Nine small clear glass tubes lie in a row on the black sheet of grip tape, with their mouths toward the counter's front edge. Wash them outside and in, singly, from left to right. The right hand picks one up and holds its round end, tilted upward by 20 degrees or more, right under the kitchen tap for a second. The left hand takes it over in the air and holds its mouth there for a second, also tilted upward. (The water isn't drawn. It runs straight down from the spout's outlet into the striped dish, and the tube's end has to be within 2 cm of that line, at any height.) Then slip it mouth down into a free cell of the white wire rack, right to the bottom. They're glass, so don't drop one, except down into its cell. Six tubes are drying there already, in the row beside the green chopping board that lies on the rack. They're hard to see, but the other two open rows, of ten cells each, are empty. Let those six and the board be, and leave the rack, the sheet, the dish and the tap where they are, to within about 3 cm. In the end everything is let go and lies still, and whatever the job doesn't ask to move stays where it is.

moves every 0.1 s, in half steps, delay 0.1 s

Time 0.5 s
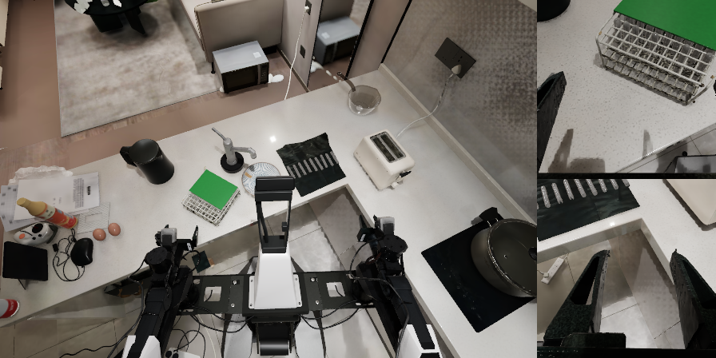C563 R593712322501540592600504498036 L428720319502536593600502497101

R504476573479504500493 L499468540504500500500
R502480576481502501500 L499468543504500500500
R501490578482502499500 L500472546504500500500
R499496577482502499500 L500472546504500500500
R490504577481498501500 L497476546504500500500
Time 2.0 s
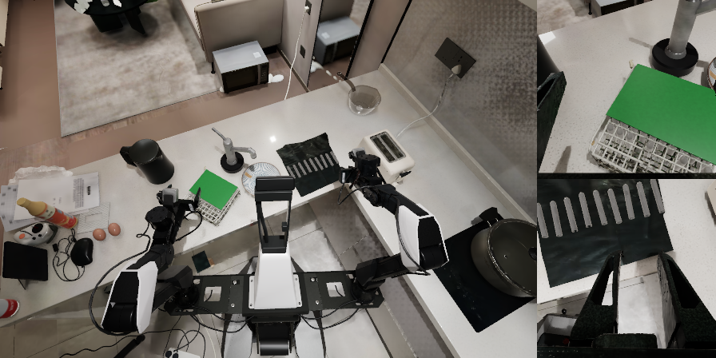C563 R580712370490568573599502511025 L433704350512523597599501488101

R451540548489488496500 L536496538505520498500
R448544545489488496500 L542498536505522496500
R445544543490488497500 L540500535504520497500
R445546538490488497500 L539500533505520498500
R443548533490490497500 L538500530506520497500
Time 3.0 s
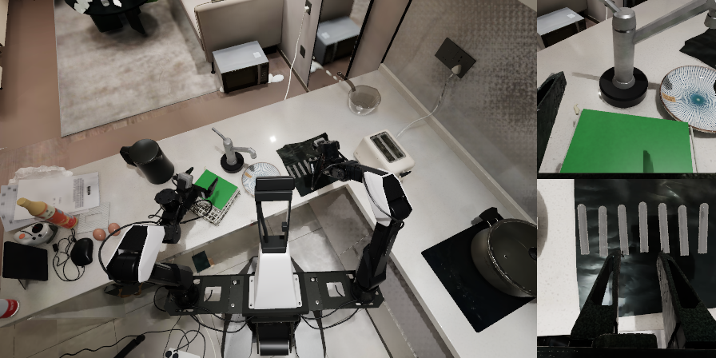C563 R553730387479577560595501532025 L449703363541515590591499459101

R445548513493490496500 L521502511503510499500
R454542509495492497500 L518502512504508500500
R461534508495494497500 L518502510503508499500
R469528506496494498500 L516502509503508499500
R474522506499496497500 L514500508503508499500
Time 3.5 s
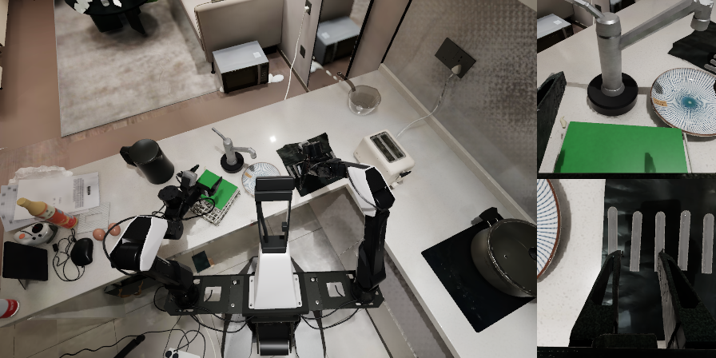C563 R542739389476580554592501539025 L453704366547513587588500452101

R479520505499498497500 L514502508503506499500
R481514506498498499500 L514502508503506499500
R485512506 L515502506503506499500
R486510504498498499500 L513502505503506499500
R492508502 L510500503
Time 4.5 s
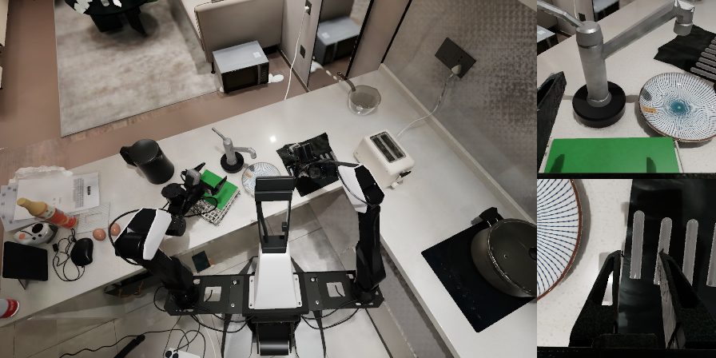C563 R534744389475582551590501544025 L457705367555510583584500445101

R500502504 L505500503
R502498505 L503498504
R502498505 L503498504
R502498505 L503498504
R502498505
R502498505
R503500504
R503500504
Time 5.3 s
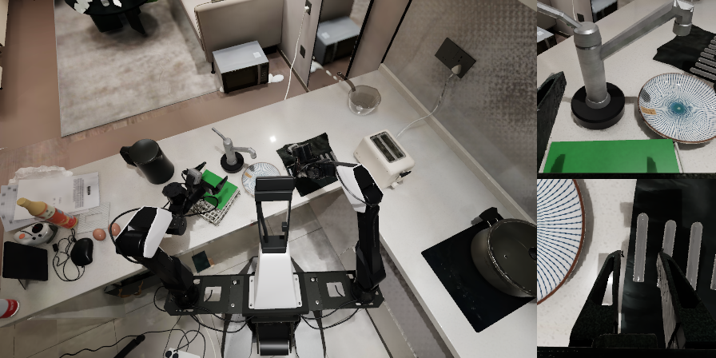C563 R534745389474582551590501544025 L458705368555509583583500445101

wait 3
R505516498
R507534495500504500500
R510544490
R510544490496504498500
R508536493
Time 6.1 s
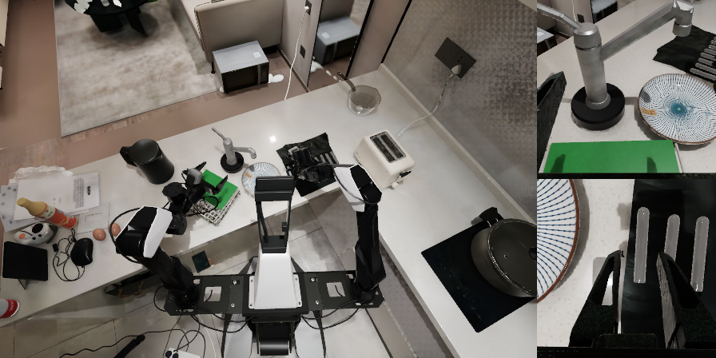C563 R534750388475582552590500543025 L458705368555509583583500445101

R506532497
R505526498
R505524498
R503520499
R503518499
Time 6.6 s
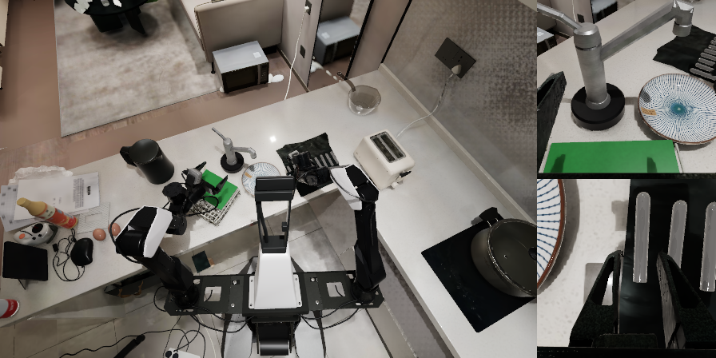C563 R535756388476582552591500541025 L458705368555509583583500445101

R503518499
R503518499
R503518499
R503518499
R503512499
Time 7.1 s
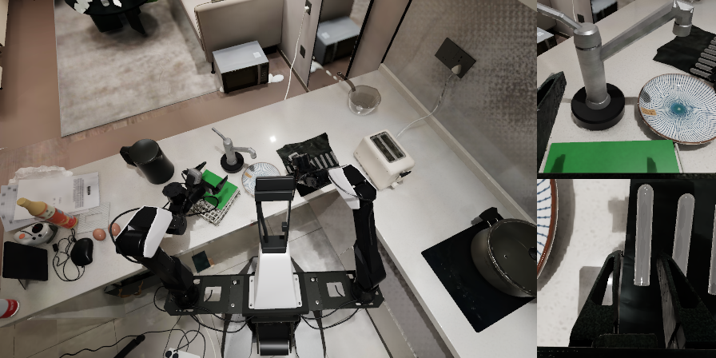C563 R535759388476582552591500541025 L458705368555509583583500445101

R503506499
hold
hold
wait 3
R500500500500500500476 L510506503492498493460
R500500500500500500476 L519514508484496487460
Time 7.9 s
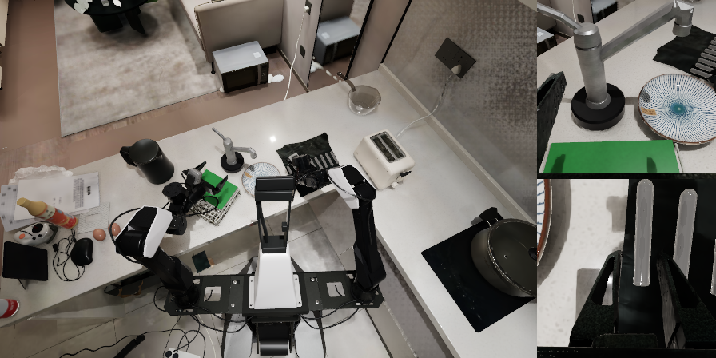C563 R535761387476582552591500541018 L458705368555509583584499445095

R500500500500500500488 L533522511477494479460
R500500500500500500491 L540528515472492476462
R500500500500500500491 L546532516470494475474
R500500500500500500491 L546530516469494474489
R500482500 L544530515469494474500
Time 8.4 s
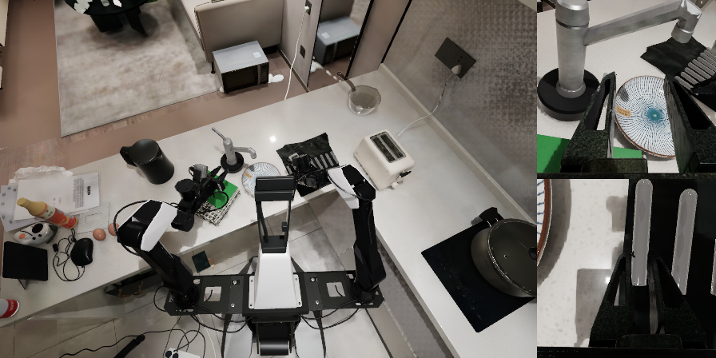C563 R535761387476582552591500541010 L465710372550517585585472455032

R500466500 L544528515470492475500
R498440499 L544530515470492475500
R495420504504498502491 L546530516470494475500
R475416504510486510491 L543530517470492475500
R459426500515476515491 L543530517470492475500
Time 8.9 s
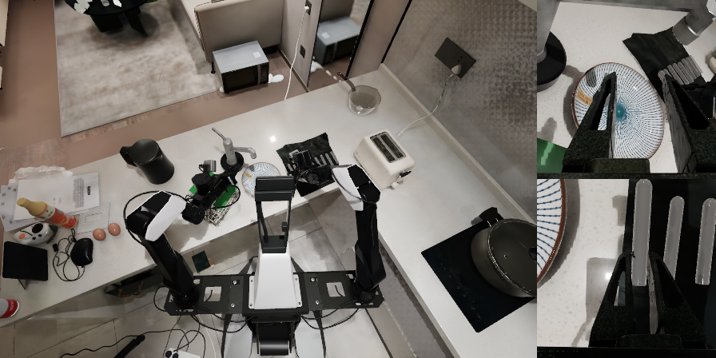C563 R535752387475583551590500544010 L475717376548527583578443474031

R453446495515470518491 L541528516472492476500
R449460493515466518491 L540526515473492478500
R452474492515468518491 L534522512477494480500
R451480494515468518491 L528520511482496483500
R450484491515468515491 L522516510484496487500
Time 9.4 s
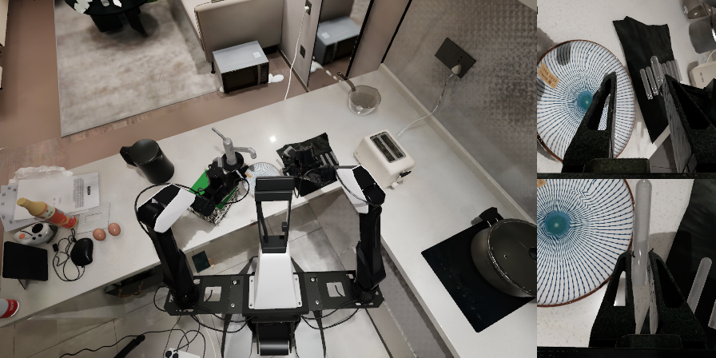C563 R523741386449570550574505567010 L484723380549536580565424495031

R451488494515468515491 L519516506485496490500
R453496490512468516491 L518510505489498492500
R456500492510470515491 L516510504490498492500
R462500495509476509491 L513510505490498492500
R469500499509480509491 L511512504490498492500
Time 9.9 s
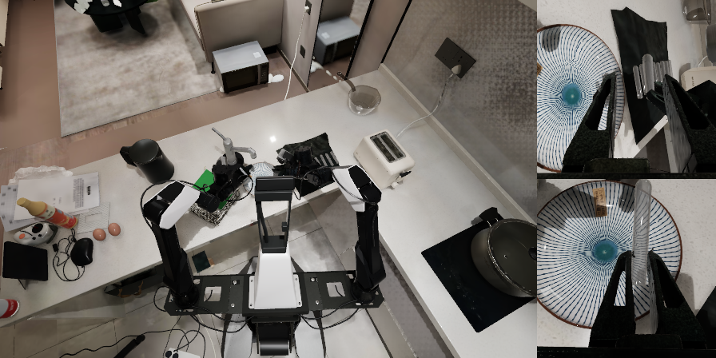C563 R512738384427556540551505586010 L488726382549540577558419505031

R473498499507484508491 L511510504490498492500
R478500499505486507491 L514510503489498492500
R480498498506488506491 L511506501494498494500
R484500500504490505491 L504504500
R484500500504490505491
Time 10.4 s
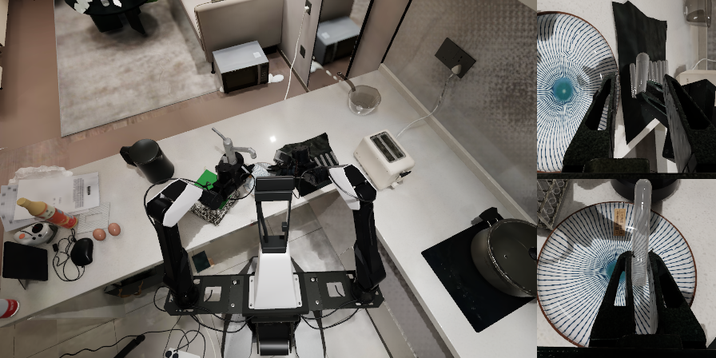C563 R506737383419549533538502592010 L490728383550542576553416511031

R484500500504490505491
R485500499504490505491
R485500499504490505491
R490500501501494503491
R496500503
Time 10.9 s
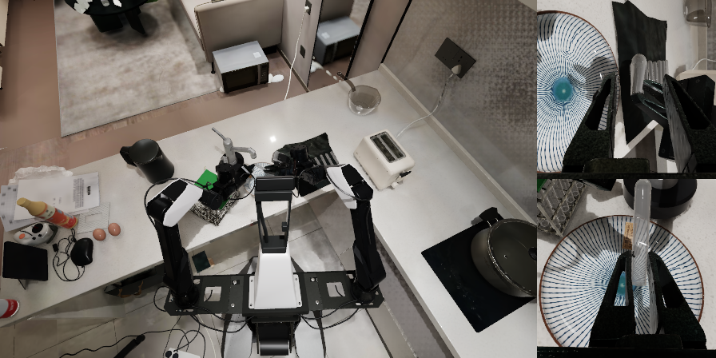C563 R503736382414544527530500595010 L490728383550542576553416512031

hold
hold
hold
L503502506
L509506512
L508508514
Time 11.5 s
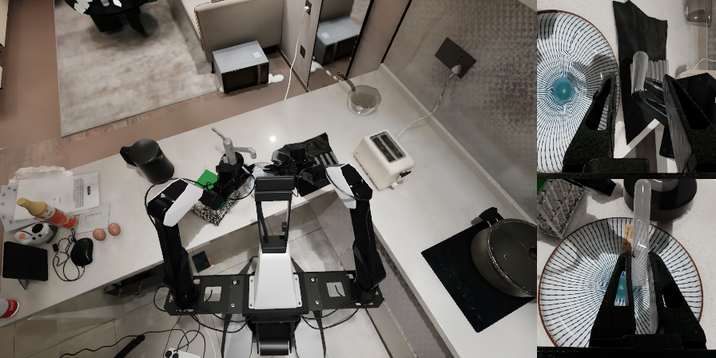C563 R502736383414544527530500595010 L491728384550542576553416512031

L509508512
L507504513
L505504512
L506506510
L506508510
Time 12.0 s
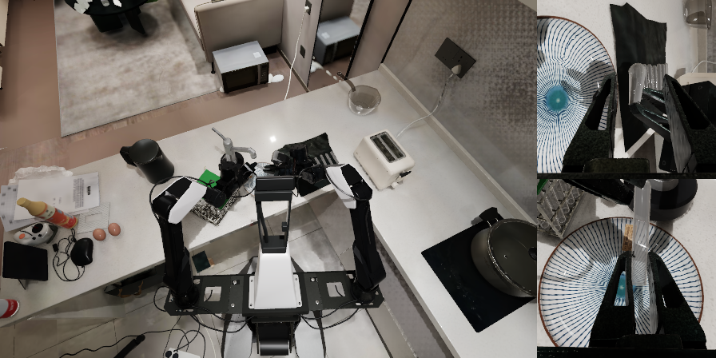C563 R502736383414544527530500595010 L493730387550542576553416511031

L506508510
L505506512
L502504508
hold
hold
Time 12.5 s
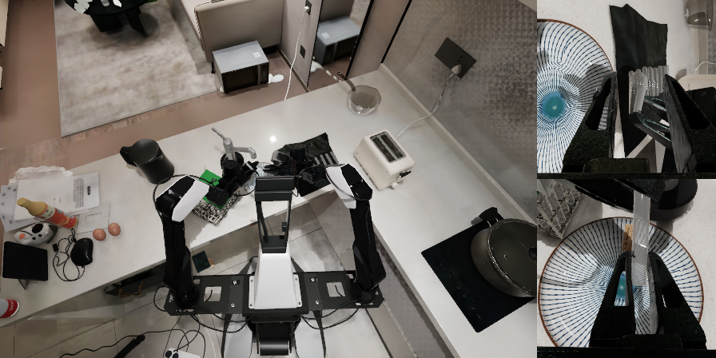C563 R502736383414544527530500595010 L494731388550542576553416511031

hold
hold
L500500500499500502470
L500500500499500502470
L500498500500500500484
L499498502500500500491
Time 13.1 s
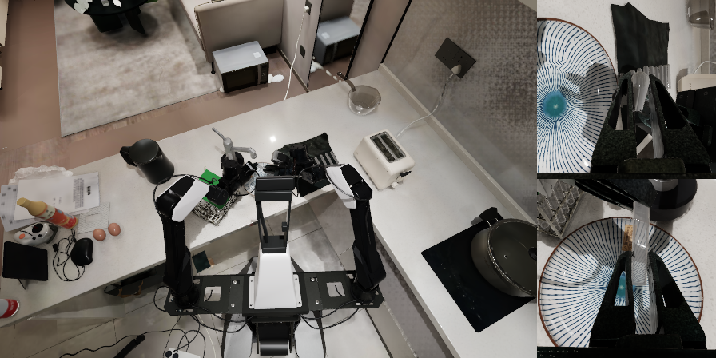C563 R502736383414544527530500595010 L495731388550542575553416512011

L497498501500500500491
L497498501500500500491
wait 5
R498500499500500500514
R498500499500500500513
R500500500500500500510
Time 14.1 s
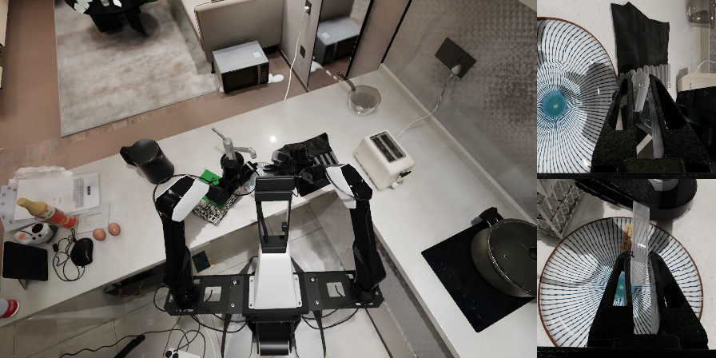C563 R502736383414544527530501595015 L495731388550543575553416512011

hold
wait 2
R509488496
R520476493
R533460490 L484494491492496498491
R540446494 L469490485485492494491
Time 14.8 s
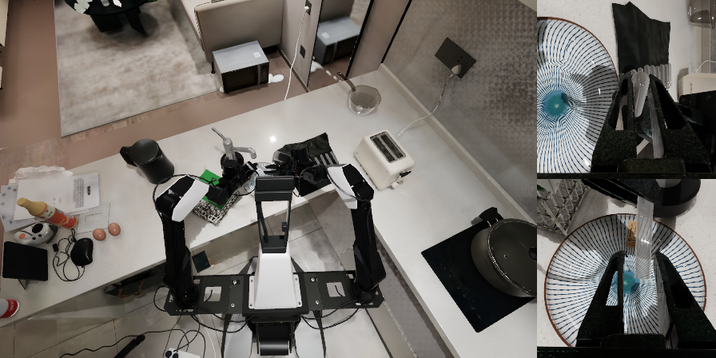C563 R504735381414545525529502596020 L494731388550544575553416513011

R538446493 L459482482481490492491
R532452495 L462486482481490494491
R526462494 L467490485484492496491
R517474498 L481492492492496498491
R509486500 L485494494494498499491
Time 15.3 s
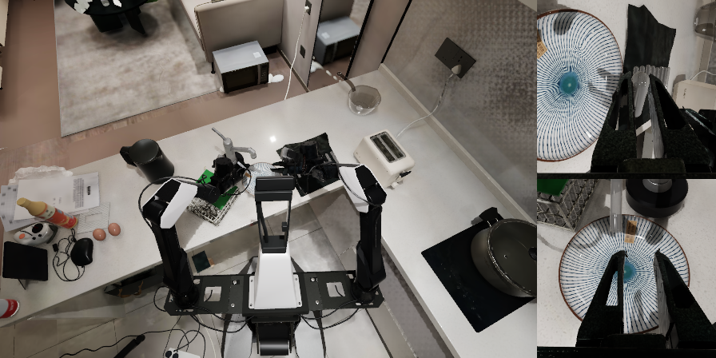C563 R511727380414544526530501595020 L486728385547551572547417529010

R504492502 L487496491490498497491
R504496502 L484494491492496498491
R504496502 L485492494494496499491
R502496501 L487494495493496496491
R502494501 L487494495493496496491
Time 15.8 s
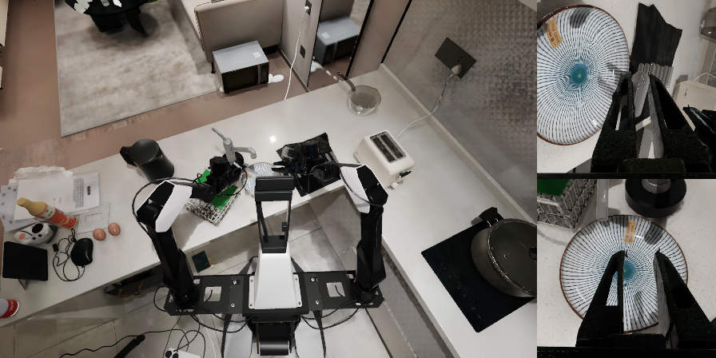C563 R512726379414544526530501595020 L483728382546556569545418536010

R502494501 L489494496494496499491
R502494501 L494496499475472466491
R502494501 L497496501458446436491
R502494501 L500500500452440428491
R502496501 L500500500452440428491
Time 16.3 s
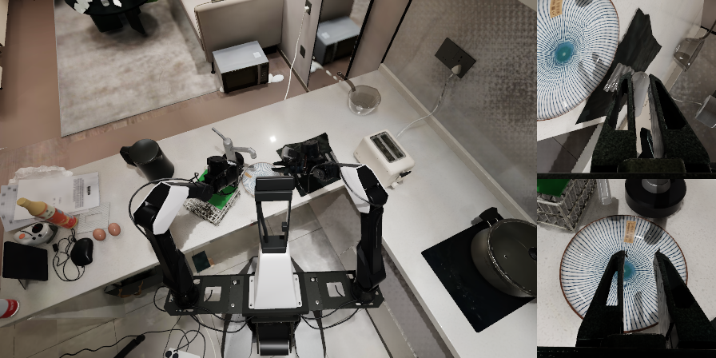C563 R512726379414544526530501595020 L481727382545558568505422563010

L502500501451438428491
L500500500451438428491
L502498501475466459491
L502500501496494491491
L500500500
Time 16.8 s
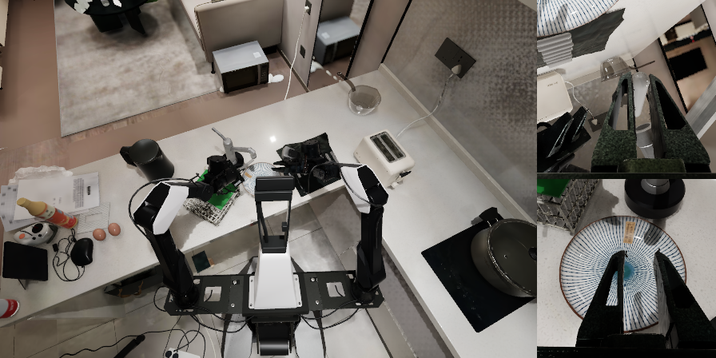C563 R512726380414544526530501595020 L481727382546558568441462572010

hold
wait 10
R510504503497510496500 L500500500521526532491
R520508509493518492500 L500500500542552564491
R532510513491526488500 L501500498548560574491
R538512514487532486500 L503500499548562574491
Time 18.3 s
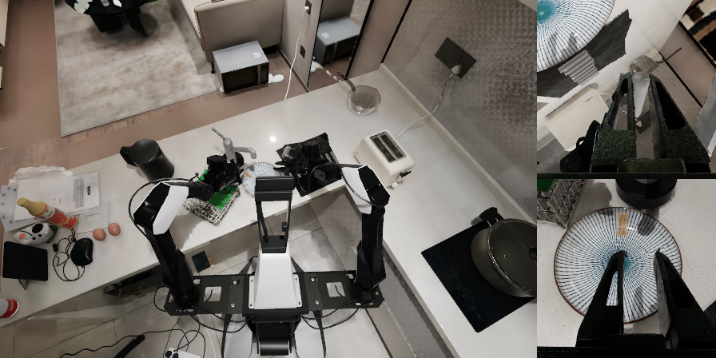C563 R514727381419548532538502592020 L480727382545557568476434571011

R541514513485534485500 L503500499548560572491
R541514513487534486500 L501502498548560572491
R541514513487534486500 L502504496547562573491
R542516511485534485500 L502504496547562573491
R539514512485534485500 L501502498547560573491
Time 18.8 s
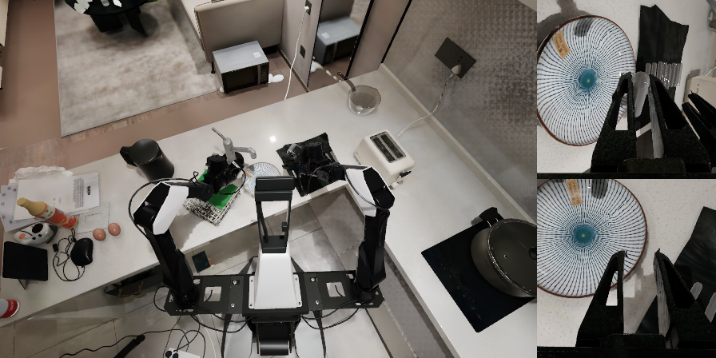C563 R525732385439563548565506576020 L481726382546556569561424522011

R538514514485534485500 L501502498547560573491
R535514515487534486500 L501502498547560573491
R535518515487532486500 L499502497547560573491
R532526513486530488500 L487496482530540541491
R530532512486528488500 L475486466511520508491
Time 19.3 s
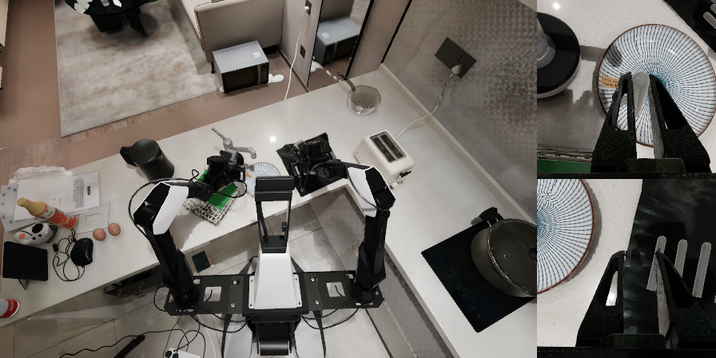C563 R536735389464576555586504551020 L481726381546557568588482455011

R523536508488522489500 L462480452507516499491
R517534507490516490500 L458480447509518500491
R510532503494510494500 L455486444509518500491
R504530502497506496500 L454490443507518499491
R502528501 L454496443507518499491
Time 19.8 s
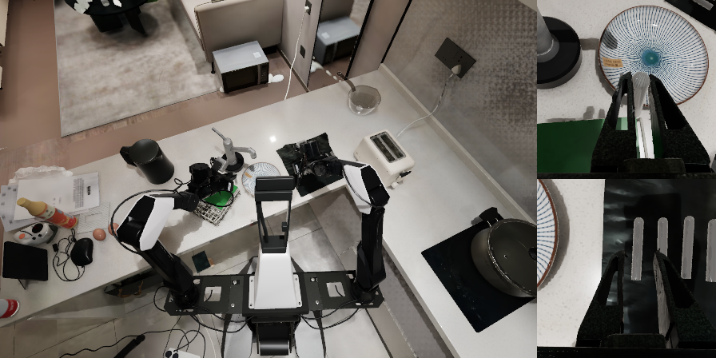C563 R541741391478581554593501537020 L473722369558551563578487438011

R500526500 L454496443509518500491
R500524500 L454500443509518500491
R500524500 L451500444507516499491
R500524500 L451502444506516501491
R501524498 L453504445506516501491
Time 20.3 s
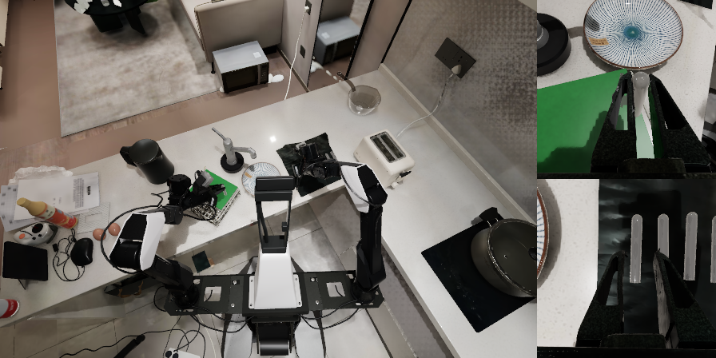C563 R541745391479581554593500536020 L463720355571545554563493423011

R498518499 L456506451506514501491
R498512499 L459508455504512502491
R497506501 L466508463502508501491
R498506499 L471508470502506501491
R500506500 L477510476502506501491
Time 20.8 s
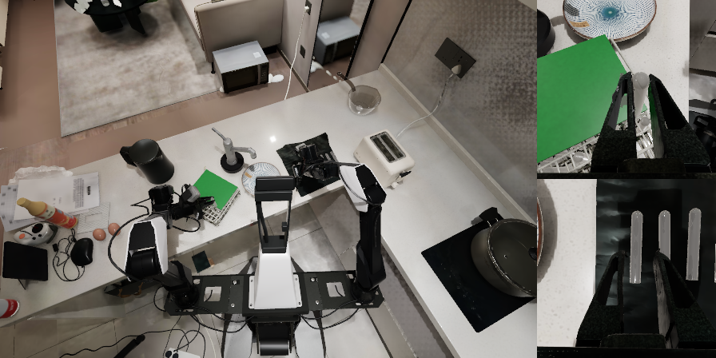C563 R541747391479582554593500536020 L455721342578542546551499414011

R500506500 L480510482498504499491
R499504502 L484514487498502499491
R497504501 L487516491496502498491
R498506499 L492516493
R498506499 L496518500
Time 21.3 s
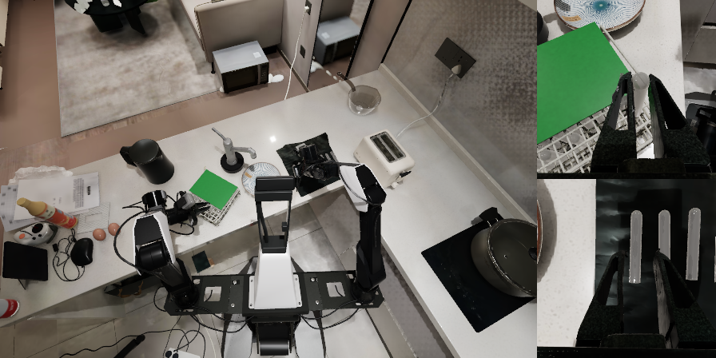C563 R542747391479582554593500536020 L451723338580541543547502412011

R497504501 L499518502
R497504501 L500518500
R498506499 L501520498
R498506499 L501520498
R498506499 L502514496
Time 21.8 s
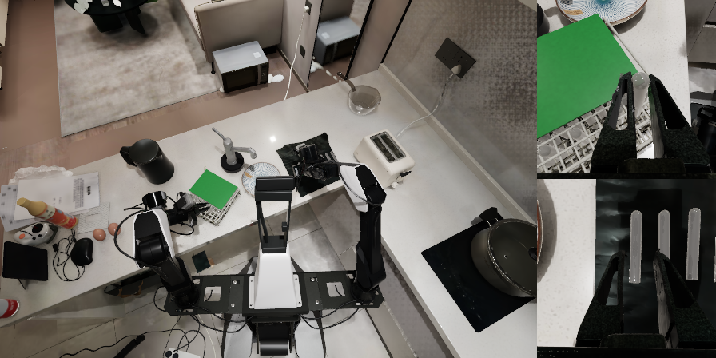C563 R542747391479582554593500536020 L450726339580541544547502412011

R498506499 L502508496
R497504501 L504504497
R497504501 L503504499
R498506499 L501504498
R498506499 L501504498
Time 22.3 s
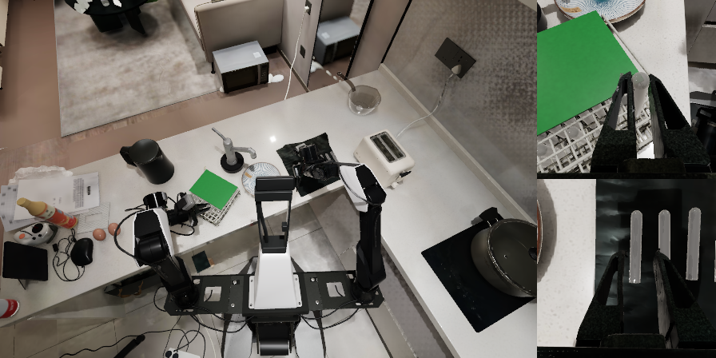C563 R542747391479582554593500536020 L450727339580541544547502412011

R498506499 L501504498
R497504501 L501504498
R497504501 L501504498
R498504499 L501504498
R498506499 L502504501
R498506499 L502504501
R497504501 L501504498
R497504501 L502504496
R498506499 L501504498
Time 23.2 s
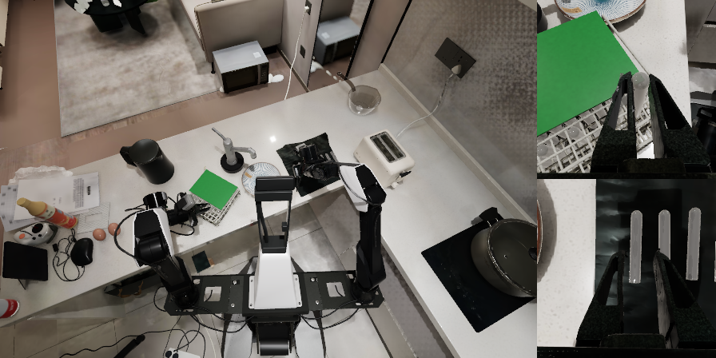C563 R542747391479582554593500536020 L450727339580541544547502412011

R498506499 L501508498
R497504501 L502510496
R497504501 L503512495
R498506499 L503512495
R498506499 L505512496
R498506499 L504510497
R497504501 L504508497
